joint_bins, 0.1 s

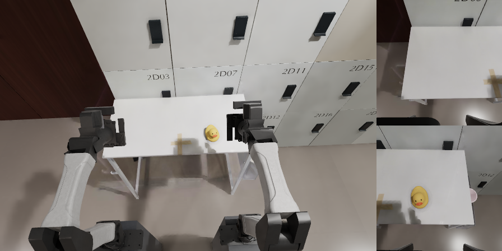R joints 0 73 70 -43 0 0, 331 -253 253, 70 -1 -71, -1 -100 1, 74. L joints 0 72 71 -43 1 0, 330 245 262, 72 -2 -69, -2 -100 1, 74. Camera -123 -47 987, 57 0 -82, -4 -100 -3

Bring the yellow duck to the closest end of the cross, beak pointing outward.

130 129 122 140 129 129 255 128 128 128 128 128 128 255
